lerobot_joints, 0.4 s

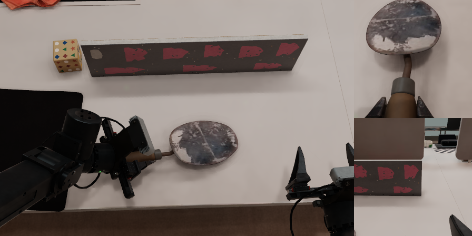R joints 6 2 2 1 2 1, 246 -286 163, 100 6 -1, 6 -100 -3, 87. L joints -26 89 42 -2 32 32, 282 51 58, 23 -73 -64, -95 -32 2, 29. Camera 7 6 856, 41 -3 -91, -3 -100 1
{"right_j1.pos": 5.8, "right_j2.pos": 2.4, "right_j3.pos": 1.9, "right_j4.pos": 1.0, "right_j5.pos": 2.0, "right_j6.pos": 1.4, "right_grip.pos": 100, "left_j1.pos": -25.9, "left_j2.pos": 89.1, "left_j3.pos": 41.8, "left_j4.pos": -1.5, "left_j5.pos": 31.9, "left_j6.pos": 31.8, "left_grip.pos": 33}

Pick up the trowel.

{"right_j1.pos": 5.8, "right_j2.pos": 2.4, "right_j3.pos": 1.9, "right_j4.pos": 1.0, "right_j5.pos": 2.0, "right_j6.pos": 1.4, "right_grip.pos": 100, "left_j1.pos": -25.7, "left_j2.pos": 86.5, "left_j3.pos": 43.7, "left_j4.pos": -4.7, "left_j5.pos": 33.1, "left_j6.pos": 32.0, "left_grip.pos": 0}
